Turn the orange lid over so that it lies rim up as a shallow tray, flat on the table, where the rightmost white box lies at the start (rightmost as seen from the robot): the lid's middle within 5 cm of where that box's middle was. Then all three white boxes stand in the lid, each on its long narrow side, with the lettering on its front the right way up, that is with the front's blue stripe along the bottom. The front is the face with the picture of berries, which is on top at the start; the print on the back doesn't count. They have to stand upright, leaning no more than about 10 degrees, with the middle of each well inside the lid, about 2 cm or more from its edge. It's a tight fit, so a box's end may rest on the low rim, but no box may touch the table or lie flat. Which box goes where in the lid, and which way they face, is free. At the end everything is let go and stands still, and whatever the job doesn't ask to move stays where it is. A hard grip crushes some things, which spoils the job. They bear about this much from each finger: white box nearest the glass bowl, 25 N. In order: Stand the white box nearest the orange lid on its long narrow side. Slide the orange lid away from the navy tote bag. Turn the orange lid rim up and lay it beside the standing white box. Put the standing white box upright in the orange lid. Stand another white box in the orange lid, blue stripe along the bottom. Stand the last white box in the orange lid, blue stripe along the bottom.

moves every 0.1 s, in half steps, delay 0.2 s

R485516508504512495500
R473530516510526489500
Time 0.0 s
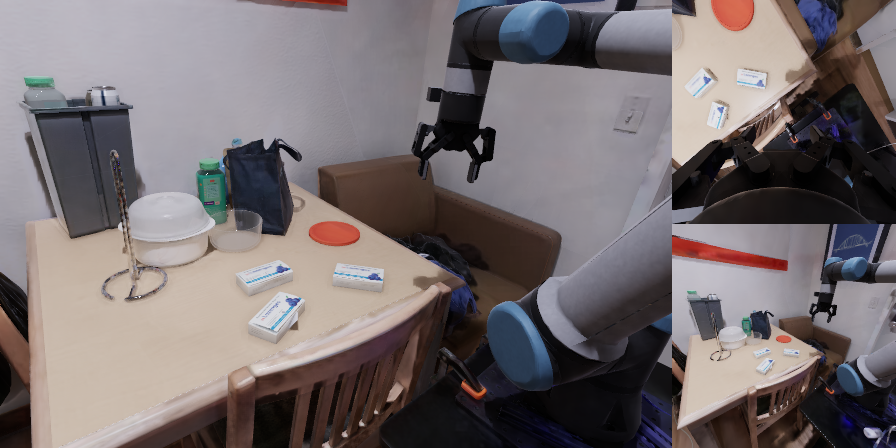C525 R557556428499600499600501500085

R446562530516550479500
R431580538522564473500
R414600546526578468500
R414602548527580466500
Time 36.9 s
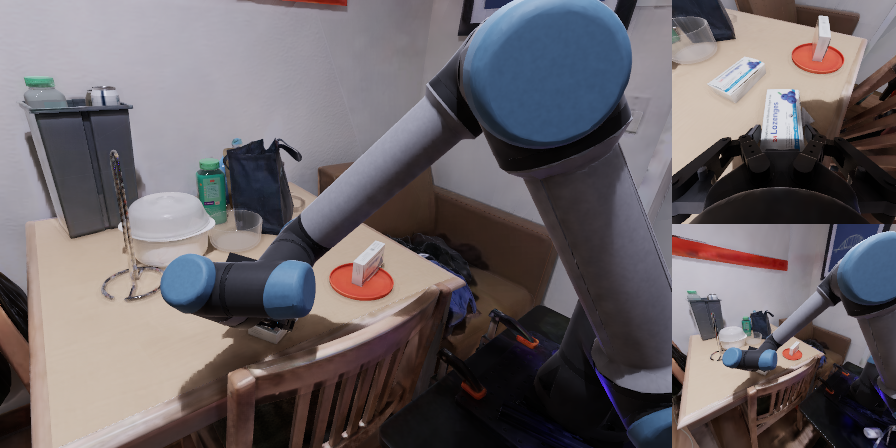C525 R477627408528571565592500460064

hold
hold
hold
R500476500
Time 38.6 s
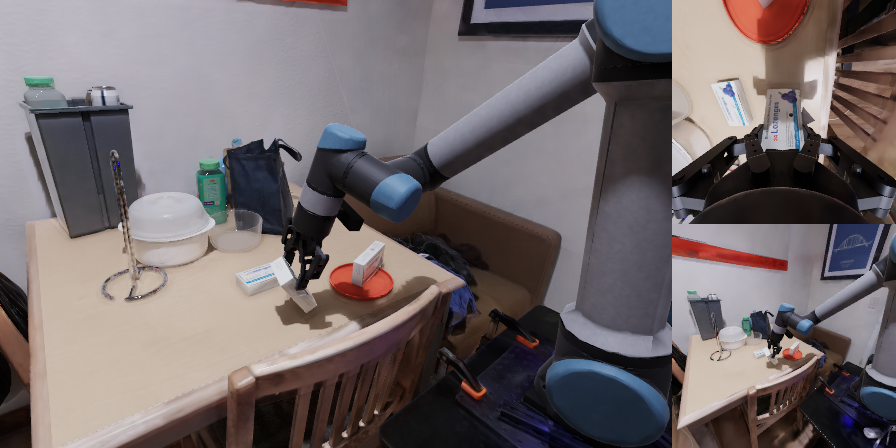C525 R486606416467594502546518413059

R519504520459530549500
R514522513473522534500
R505534504489508515500
R504536502495504506500
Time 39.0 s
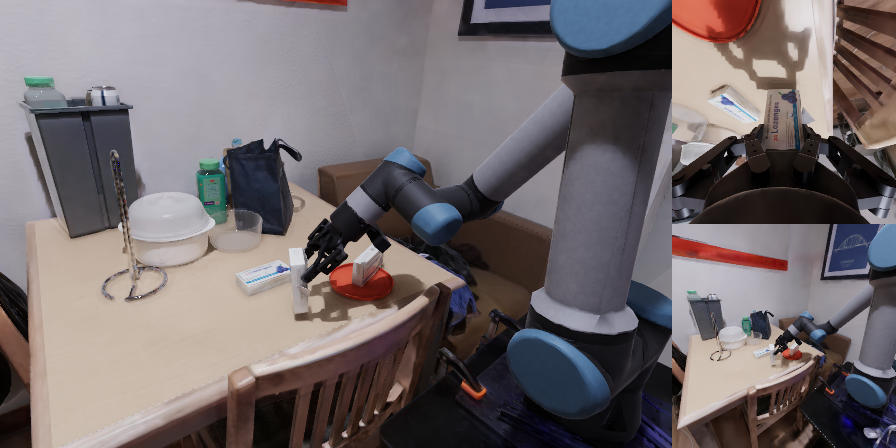C525 R490605421434574488521503402059

R500522500
R500512500
hold
hold
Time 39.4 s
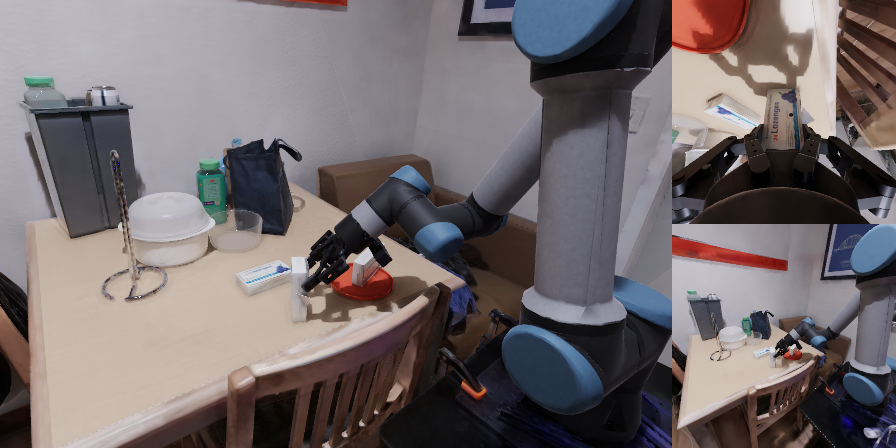C525 R490610421431571487518500402059

hold
hold
R501500498500500500526
R501500498500500500526
R514480502500500500525
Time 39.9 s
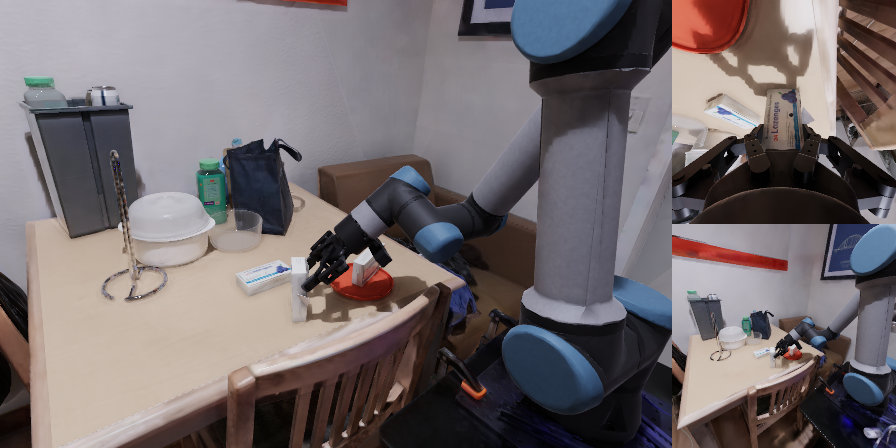C525 R490611421430571487518500402059

R528460506500500500513
R540428510500490500500
R539412512500482500500
R516422518502450501471
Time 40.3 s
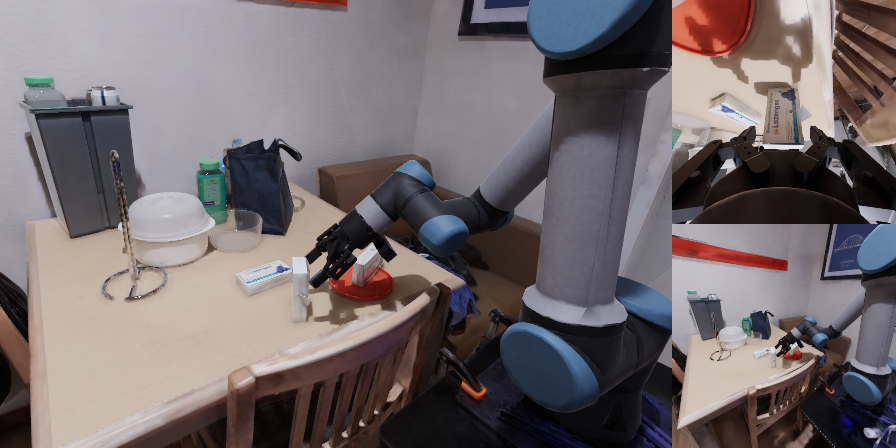C525 R493607421431571487518499402085

R493444523502424501471
R477474527501404503472
R477488525501404503487
R477500525502404501500
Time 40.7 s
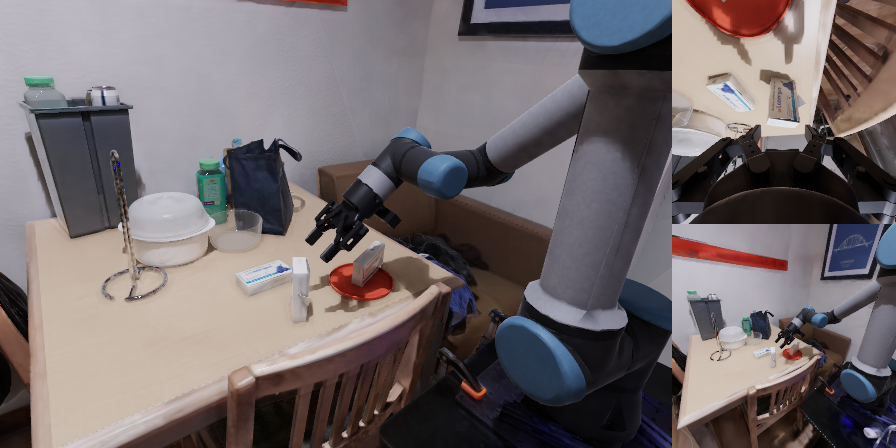C525 R496595424439571465550499413063

R477500525502404501500
R479500526500404500500
R479502526500406500500
R480502524500410500500
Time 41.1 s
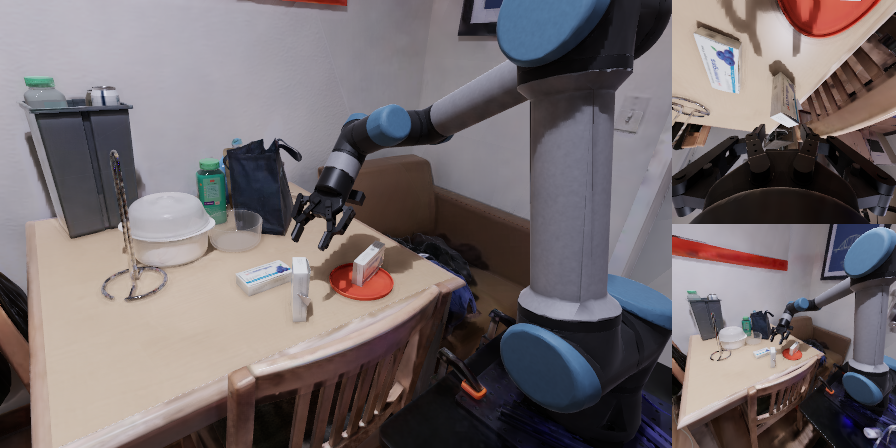C525 R491594429469571436590500456056

R481504522500414500500
R489518508499442502500
R495530496500468500500
R502526490500494500500
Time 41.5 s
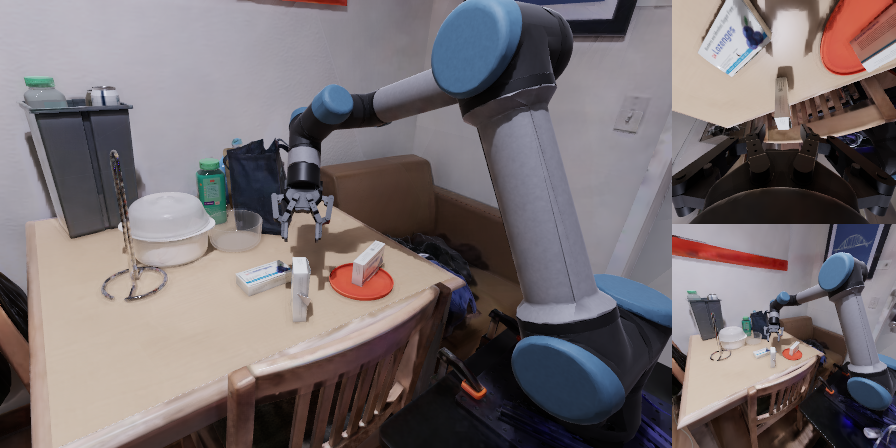C525 R488594433507571430600500510056

R500510496
hold
hold
hold
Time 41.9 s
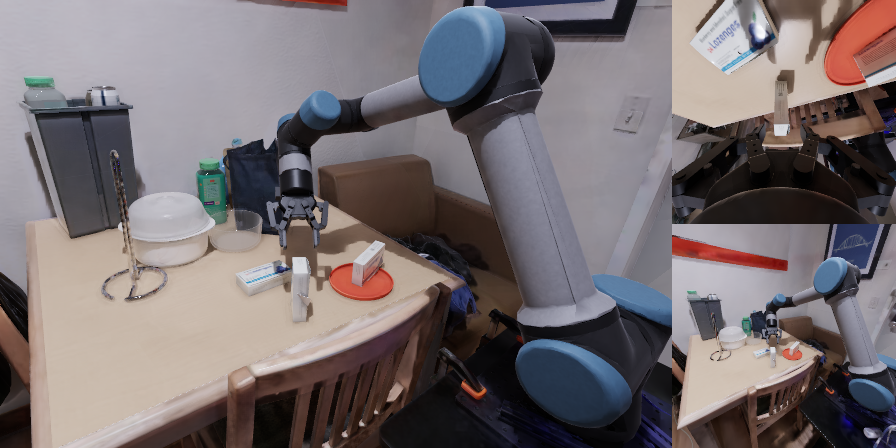C525 R488598432513571430598500518056

hold
R500512487500504500500
R499526473500508500500
R501540456500510500500
R502544453500506500500
R503536460
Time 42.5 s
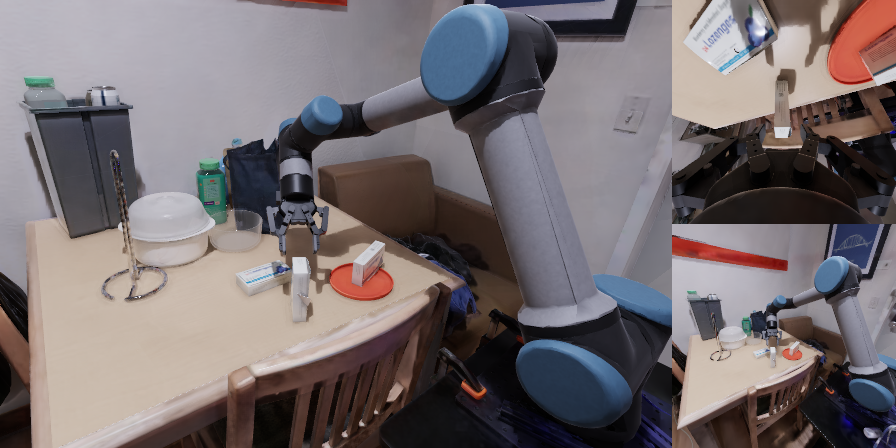C525 R488600430511571430599500515056

R503526470
R501510485500500500470
R499502493500500500470
R498496499499500502471
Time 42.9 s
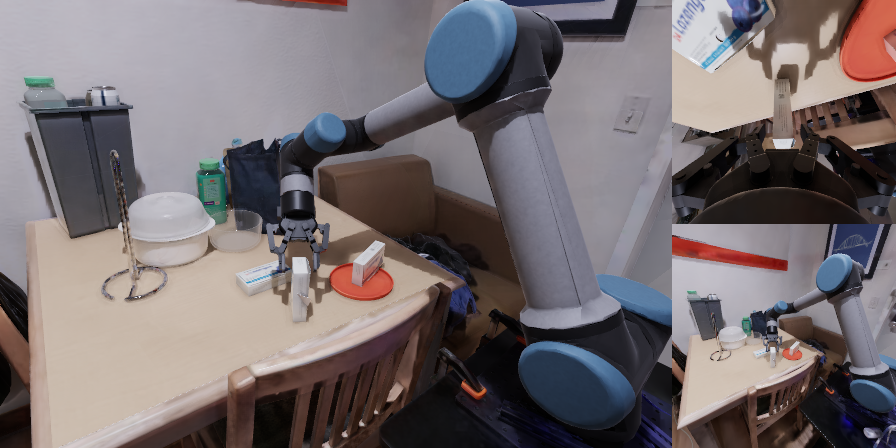C525 R488607423510571430599499513056

R500498500499502502486
hold
hold
hold
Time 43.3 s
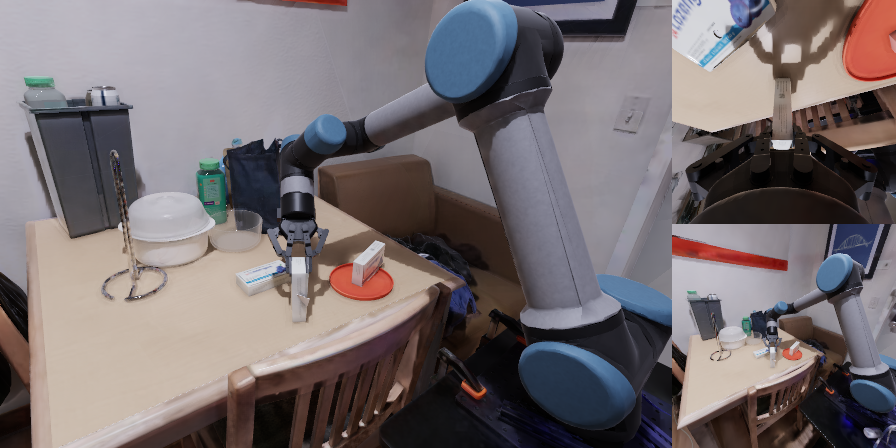C525 R488608423509570429599500512026

hold
R500478500503500499500
R500458500
R505444504520506496500
R510448507536512495500
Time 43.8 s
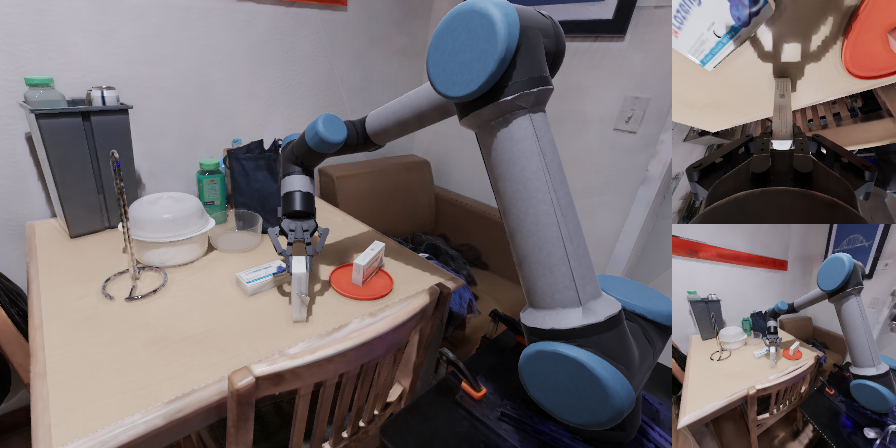C525 R488606423509571430599500512026

R516476512562520489500
R520500514576526485500
R524518516585530483500
R525518516585530483500
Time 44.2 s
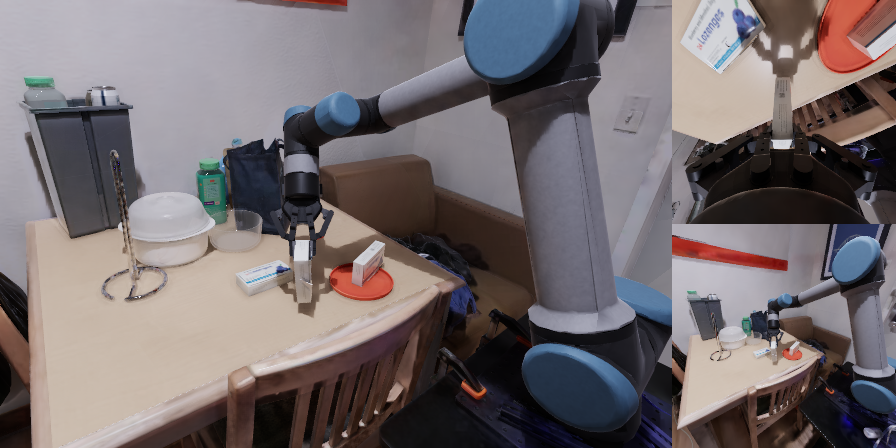C525 R490599424507586449600493503026

R525518516585528483500
R525518516585530483500
R525516516585530483500
R525516516585530483500
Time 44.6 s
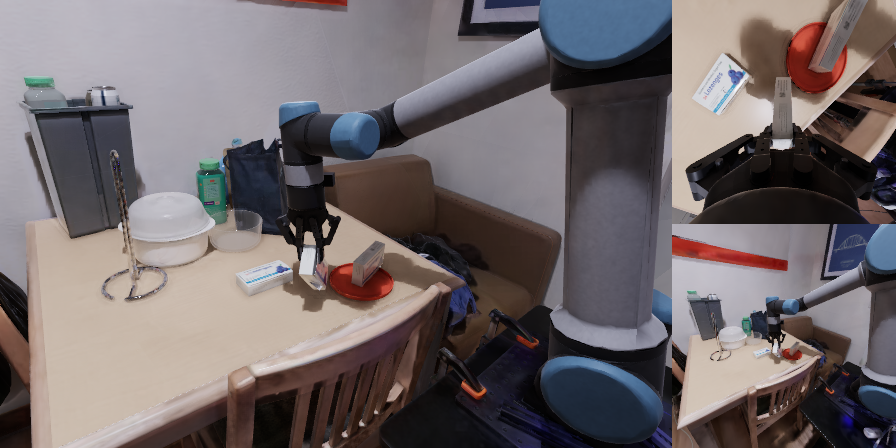C525 R495602427513599499597487479026

R525514516581528483500
R525516514577526486500
R520524514551516491500
R514532513529510494500
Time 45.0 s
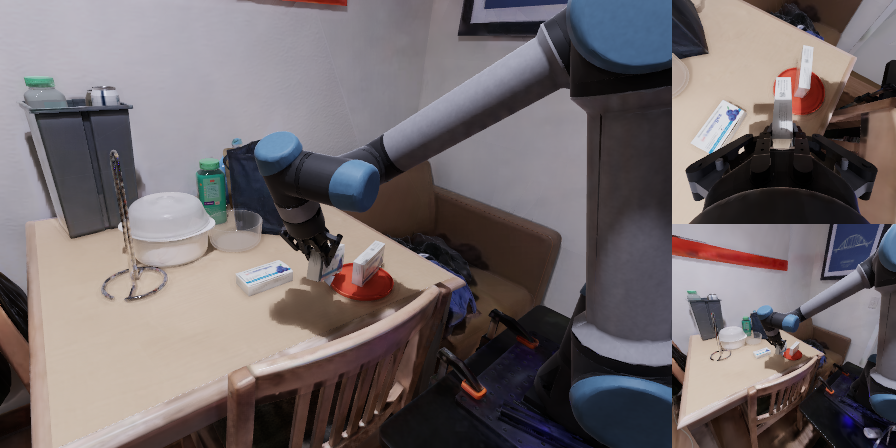C525 R499604431527585545590494456026

R508526511506502496500
R505516504
R503506499
R501504498
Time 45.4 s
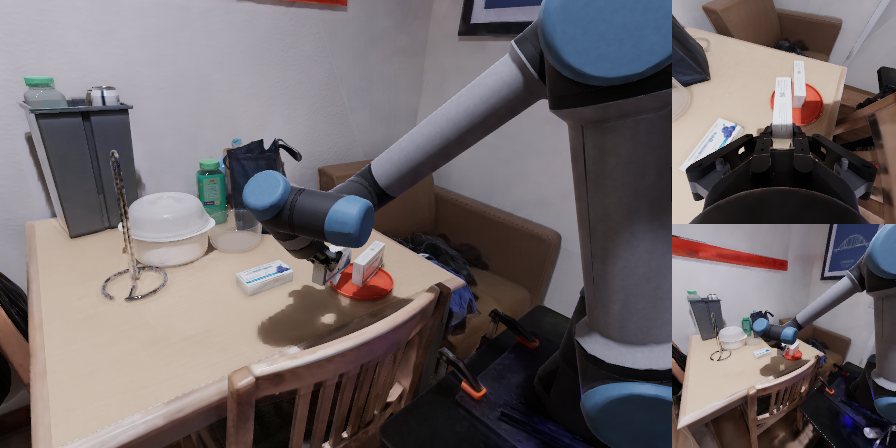C525 R502608433533574558587500451026

R503504499
hold
hold
hold
hold
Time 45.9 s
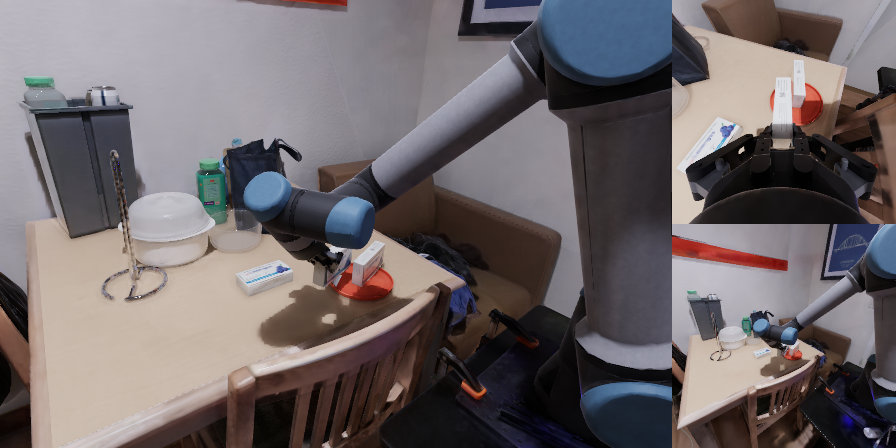C525 R502609433533575558587500451026

R507510519500504500500
R512520536500508500500
R527532559500506500500
R538538569
R537536557
R526532539
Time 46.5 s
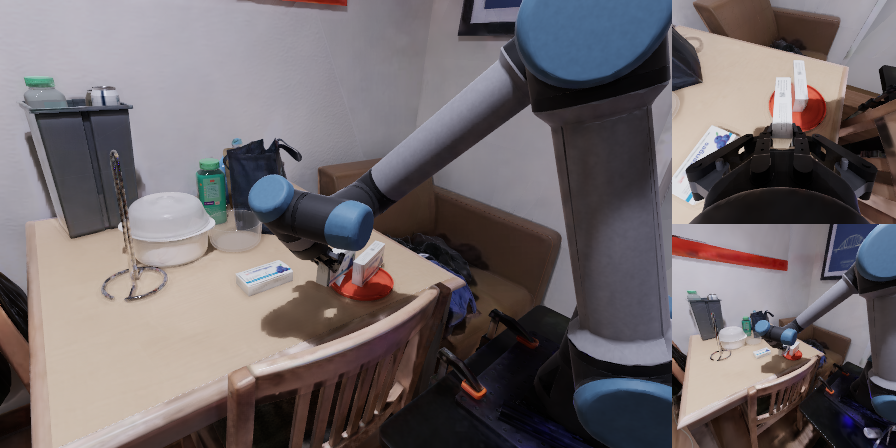C525 R505613439535575557585500448026

R513526515
R509524509
R504514502500502500513
R502506501500502500513
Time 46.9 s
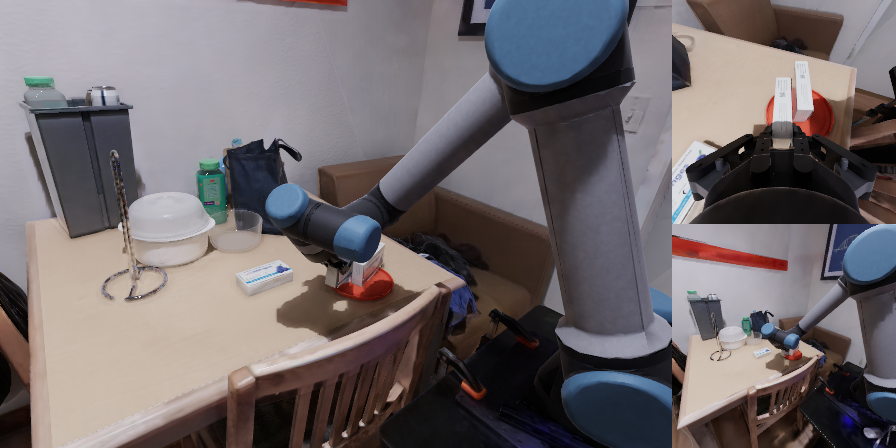C525 R509618446535575557586500448026

R500500500500502500512
hold
hold
hold
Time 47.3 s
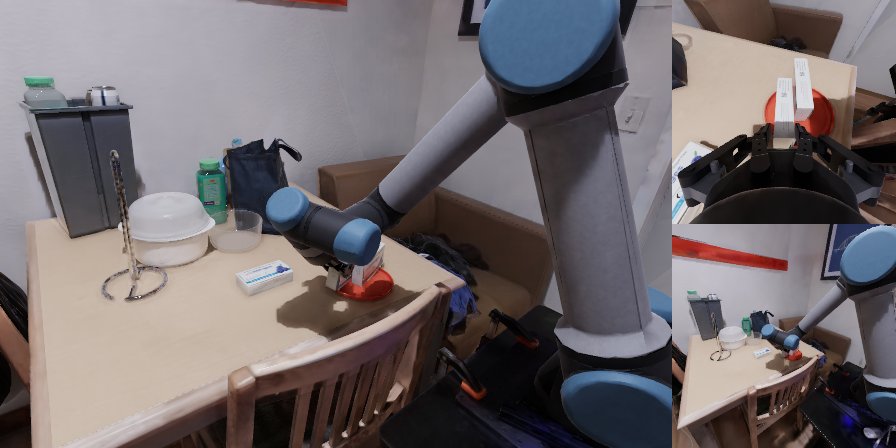C525 R510619446535575557585500448039

hold
R494482489
R486466478
R472440465500500500540
R461426462502502501540
R419448471502510501540
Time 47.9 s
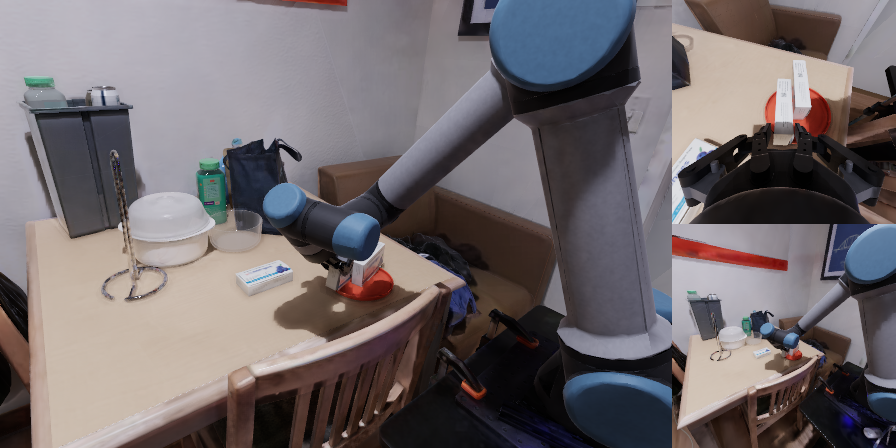C525 R509617444536575556585499447039

R382480482504520500534
R356508492504526497522
R356512492504528497510
R355514494504528497500
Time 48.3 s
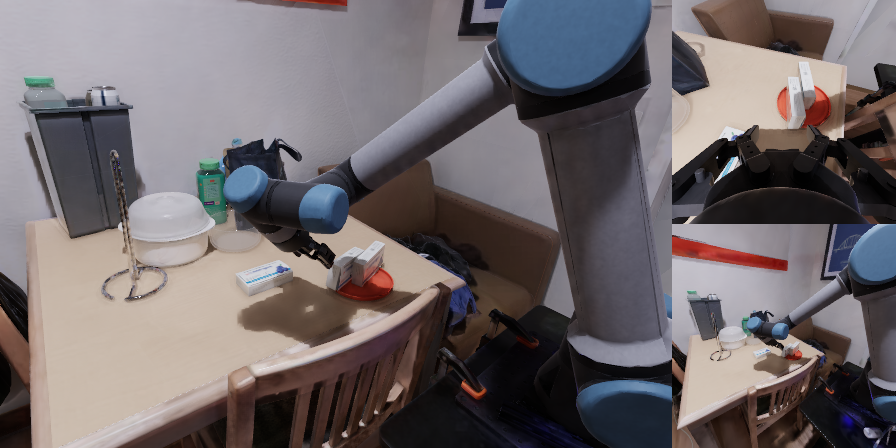C525 R496609439539574555582499443075

R355516494505528498500
R366516494504524497500
R379520494503522499500
R428528499500514500500
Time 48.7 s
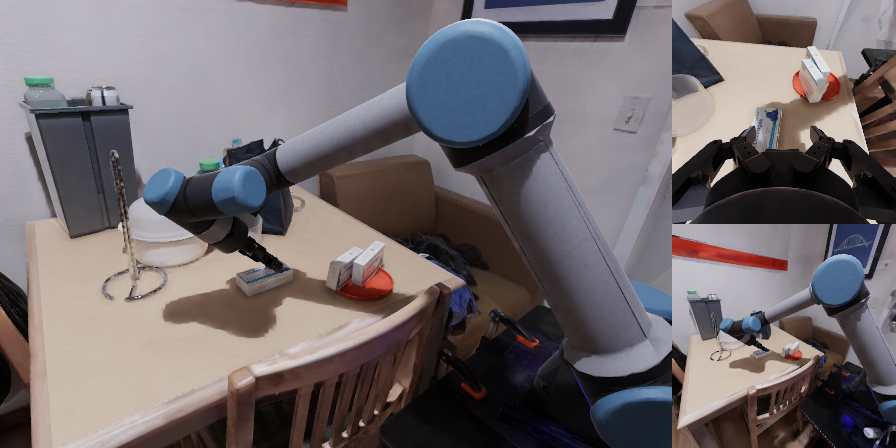C525 R470611438550572549571499429085

R470534503502508501500
R500524504
R499510502
hold
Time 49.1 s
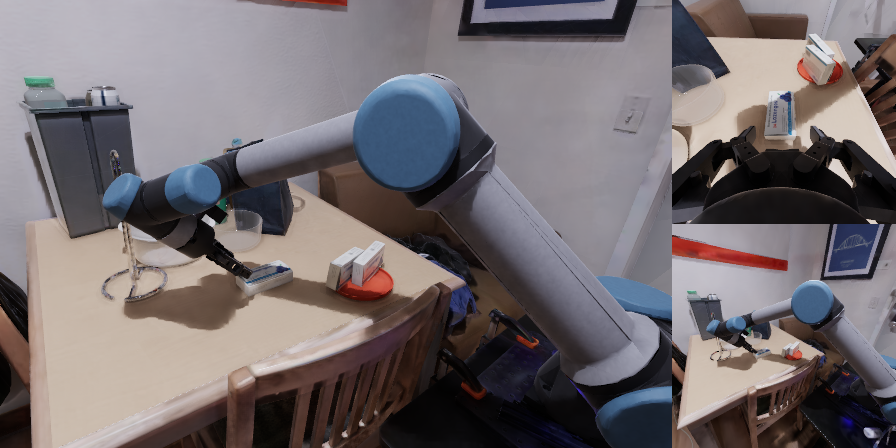C525 R455615438555571545563500423085

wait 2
R508516511
R517530521
R529546533
R536552537
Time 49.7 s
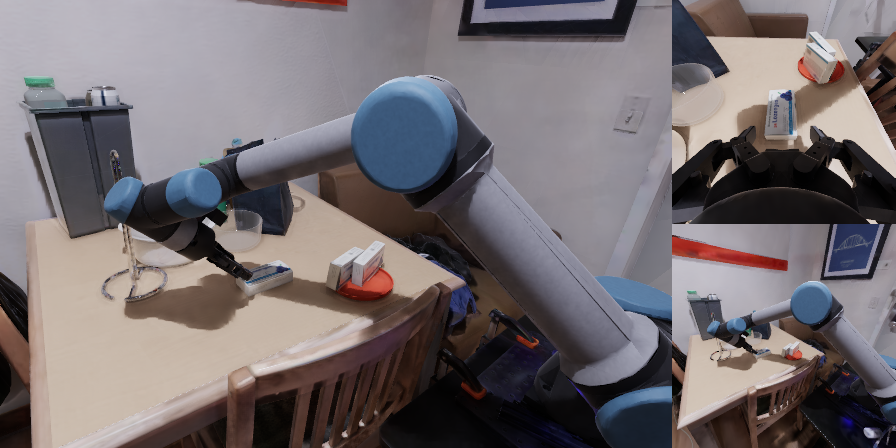C525 R456618439555571545563500422085

R533544529
R526532521
R513514510498500499474
R506508505498500499474
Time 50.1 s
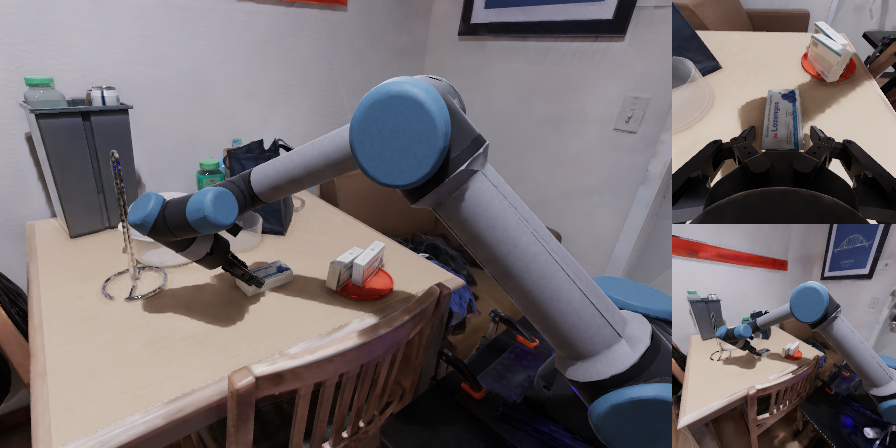C525 R461626445555571545563500422085

R502502501498500499475
R502502501500500500490
hold
hold
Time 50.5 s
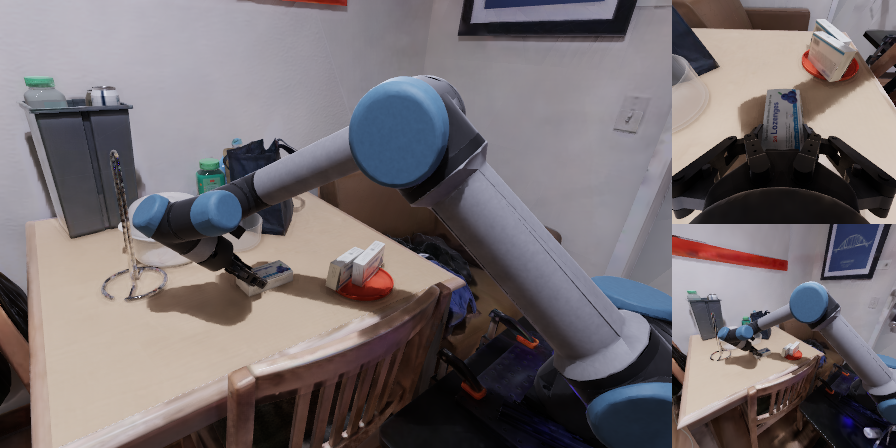C525 R462627446555571544563500422059

hold
hold
R500476500
R501454498499502502500
R506430496495508520500
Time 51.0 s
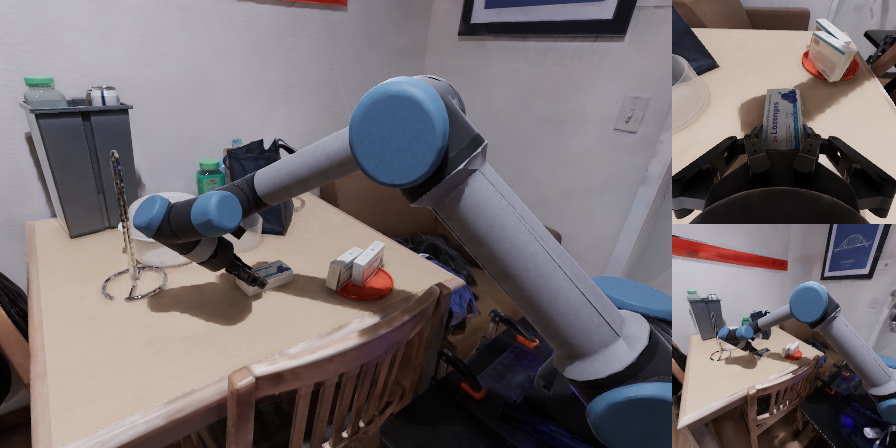C525 R462627446555571544563500422059

R511422494490514535500
R519430491483522560500
R520442490479528574500
R526454488476532584500
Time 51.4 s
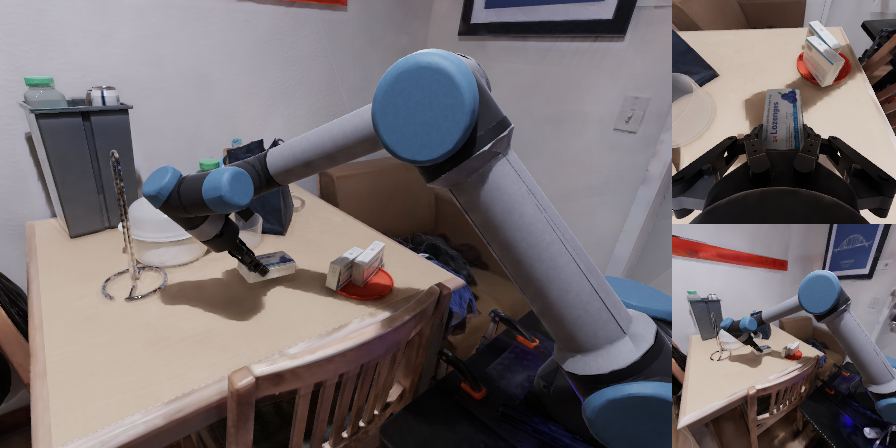C525 R464617445547580538558504419059

R524456487476534584500
R526464488474532583500
R526468488475532586500
R526474488476532584500
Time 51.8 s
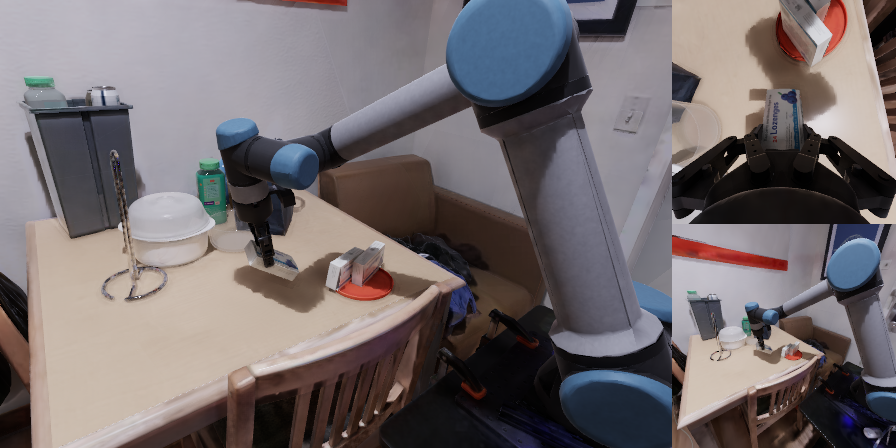C525 R468610443513597521539514409059

R526478488476534584500
R525484490475532581500
R527486490475532581500
R519502491483524560500
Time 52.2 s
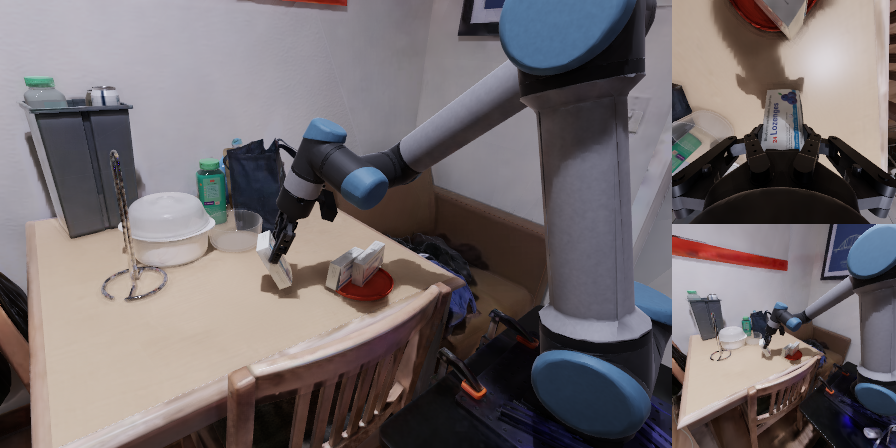C525 R473606440459591507508511401059

R513520495488516541500
R504532497495506515500
R503534499497502507500
R499520497
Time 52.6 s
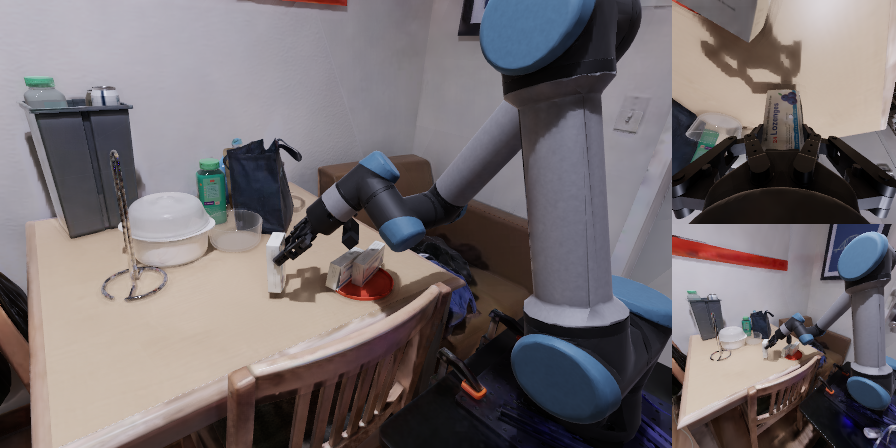C525 R476608439431572506493501400059

R501510498
hold
hold
hold
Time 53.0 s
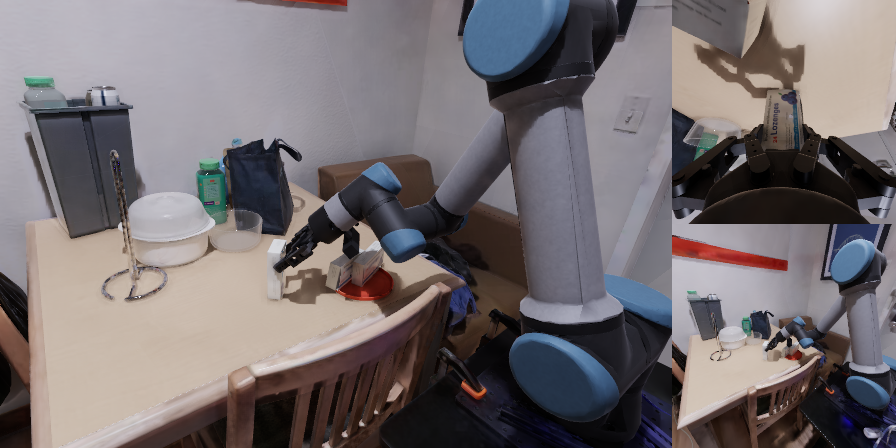C525 R476611439429571505492500400059

hold
R498498499500500500526
R498498499500500500526
R513480500500500500525
R529460498500500500513
R540428499500492500500
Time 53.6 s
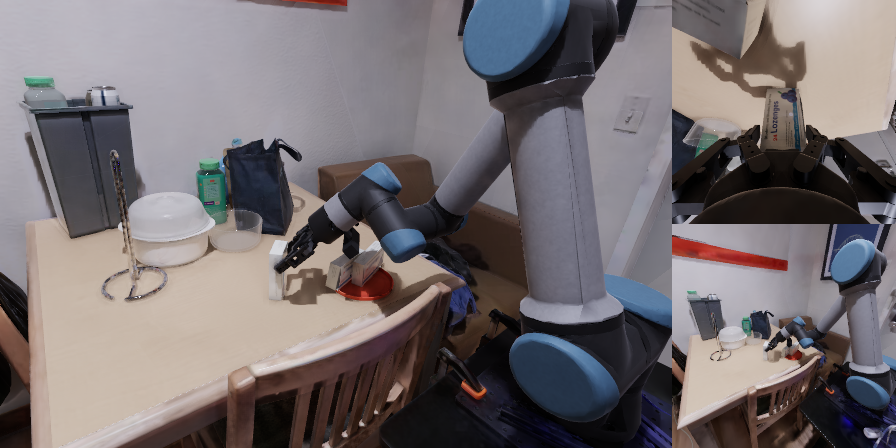C525 R476611439430571505492500400072

R541410502500482500500
R520422514502450501471
R498444523502424501471
R481474531502404501472
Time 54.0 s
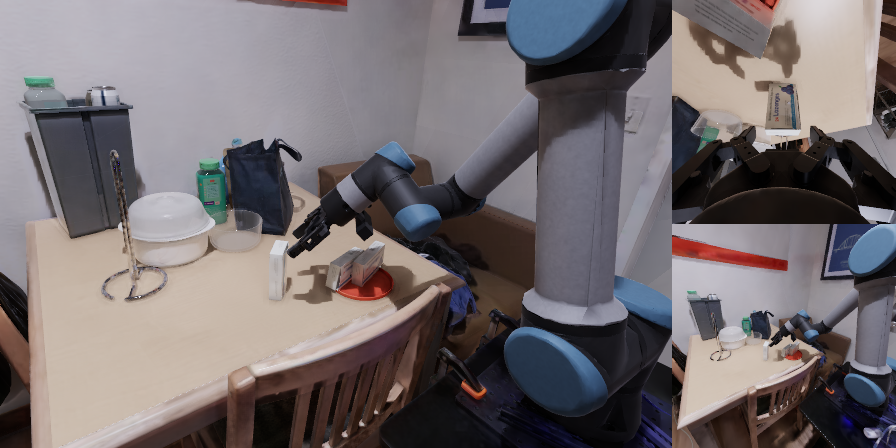C525 R483599438430571499500499400084

R483488532502404501487
R485500533502404501500
R485502533499406502500
R485502533500406500500
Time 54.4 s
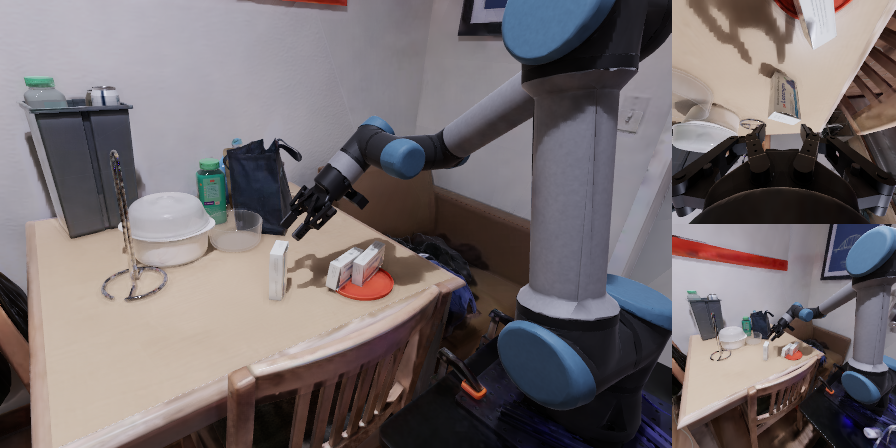C525 R481594443441571462553500415056

R487504532500406500500
R486504529502408501500
R487506527500414500500
R490520513500442500500
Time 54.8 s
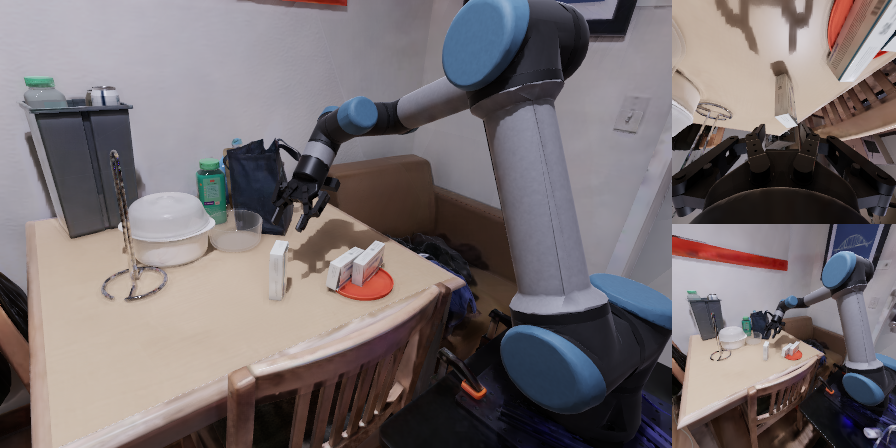C525 R479594449471571436591500459056

R495534497500470500500
R498530490500492500500
R498516495
R498506499
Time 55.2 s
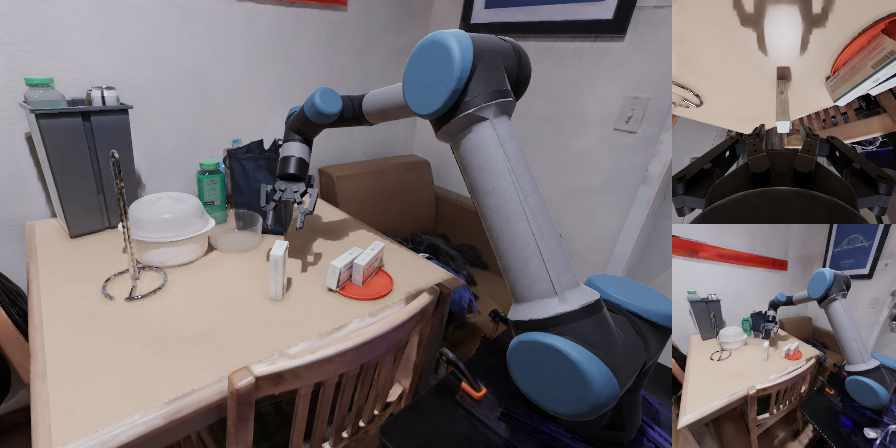C525 R477597451494571430600500491056

R498504499
hold
hold
hold
